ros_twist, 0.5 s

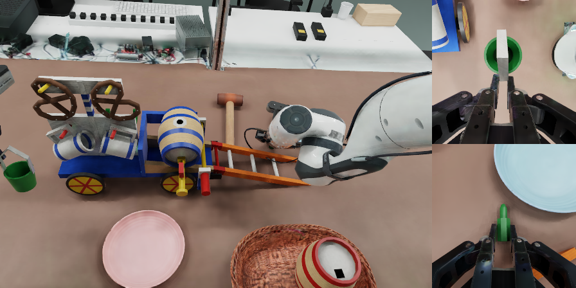R 526 -150 18, 51 -18 -84, -34 -94 0, 20. L 284 545 254, -17 -19 -97, -99 6 16, 10. Camera -107 182 745, 65 -14 -75, -9 -99 10

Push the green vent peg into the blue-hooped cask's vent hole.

right_twist: {linear: {x: -0.002, y: -0.002, z: 0.002}, angular: {x: 0.00, y: 0.00, z: 0.00}}
right_gripper: {position: 0.000}
left_twist: {linear: {x: -0.052, y: -0.109, z: 0.028}, angular: {x: 0.01, y: 0.02, z: -0.01}}
left_gripper: {position: 0.000}
